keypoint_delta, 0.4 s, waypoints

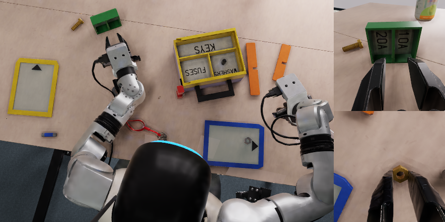R 303 904 168, -12 97 22, 91 2 41, 16. L -142 880 358, -34 15 93, 94 1 35, 25. Camera 920, 0 98 18, 100 0 0

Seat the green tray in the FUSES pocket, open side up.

R503499498516501508486500494 L483508544490500498499500500
